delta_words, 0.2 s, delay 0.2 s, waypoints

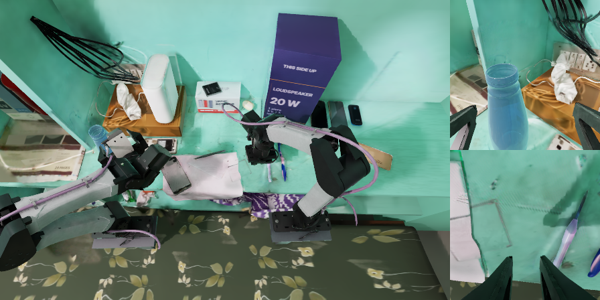R 136 815 382, 0 100 -1, 99 0 16, 25. L -340 648 376, -65 10 75, 75 0 66, 89. Camera 875, 1 88 47, 100 -1 0

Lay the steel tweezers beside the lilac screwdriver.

R left 55 up 5 away 19 ccw 11 open 1 L right 0 tipaway 0 open 1
